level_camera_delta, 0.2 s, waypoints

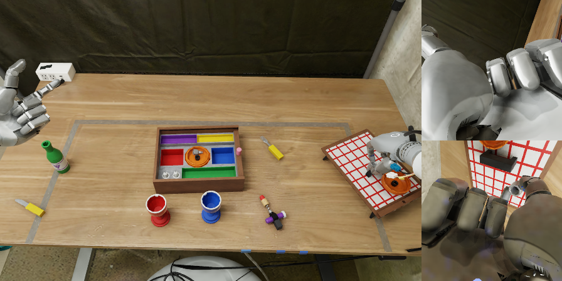R 457 739 459, 21 98 -1, -23 4 -97, 16, tips -60 -152 225, -57 -177 226, -31 -147 129, -10 -149 125, 9 -156 118. L -355 448 497, 75 -40 53, 15 88 45, 95, tips -64 112 217, -67 226 217, -20 149 122, 1 151 118, 20 157 110. Camera 889, 0 80 59, 100 0 0

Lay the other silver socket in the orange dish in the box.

R450491510500494510484 L500500500500500500501t500500500m500500500
